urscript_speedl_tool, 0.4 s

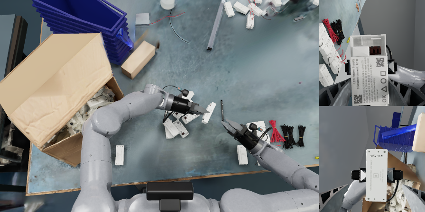R 301 1000 310, -78 -14 60, -3 98 19, 63. L 216 992 343, 96 10 -27, 4 -98 -19, 38. Camera 1220, 1 93 36, 100 -1 0

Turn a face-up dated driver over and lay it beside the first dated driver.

speedl(in_tool([-0.001, 0.004, 0.030, -0.02, 0.00, 0.01]), a=5) # right
rq_move(64) # right
speedl(in_tool([-0.002, -0.006, -0.001, 0.01, -0.01, 0.00]), a=5) # left
rq_move(182) # left
